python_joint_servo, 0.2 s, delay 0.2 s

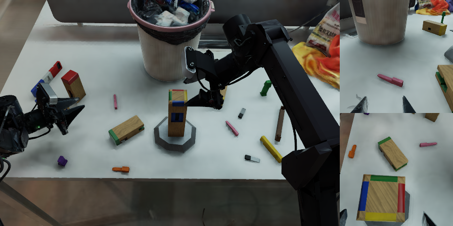R joints 19 132 144 -83 -42 -67, 432 -22 208, -3 70 -71, 100 6 1, 71. L joints 20 121 55 46 68 18, 467 307 85, 66 -74 -14, -74 -67 4, 31. Camera -2 12 716, 58 2 -81, 6 -100 2
right.servo_j([0.338, 2.311, 2.520, -1.441, -0.727, -1.165])
right.gripper.move(0.071)
left.servo_j([0.343, 2.111, 0.968, 0.801, 1.183, 0.311])
left.gripper.move(0.031)

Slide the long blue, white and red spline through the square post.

right.servo_j([0.338, 2.306, 2.516, -1.453, -0.739, -1.169])
right.gripper.move(0.072)
left.servo_j([0.432, 2.122, 1.008, 0.746, 1.132, 0.334])
